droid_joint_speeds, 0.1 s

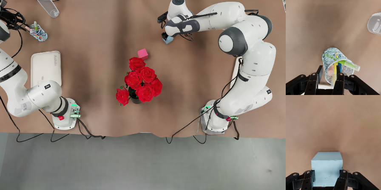R joints 20 36 10 -104 -9 140 -2, 561 -205 33, 0 0 -100, 62 -79 0, 50. L joints 31 39 5 -85 -22 110 9, 575 847 118, 1 -37 -93, 60 -74 30, 36. Camera -158 -11 1122, 23 0 -97, 1 -100 0

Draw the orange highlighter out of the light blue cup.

[0.00, 0.00, 0.00, 0.00, 0.00, 0.00, 0.00, 0.89, 0.00, 0.00, -0.01, 0.00, 0.01, 0.00, -0.01, 0.60]
